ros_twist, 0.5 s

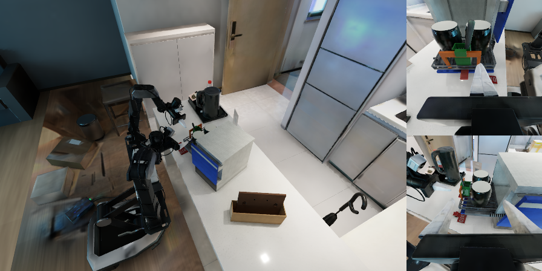R 259 -42 254, 89 40 -23, 41 -91 -1, 101. L 341 138 174, 30 -92 -26, -95 -31 0, 0. Camera 87 -825 1055, 27 66 -70, 93 -38 0

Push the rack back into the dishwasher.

right_twist: {linear: {x: -0.018, y: -0.017, z: 0.012}, angular: {x: 0.02, y: -0.08, z: 0.06}}
right_gripper: {position: 0.101}
left_twist: {linear: {x: 0.005, y: -0.016, z: -0.005}, angular: {x: 0.00, y: 0.00, z: 0.00}}
left_gripper: {position: 0.000}
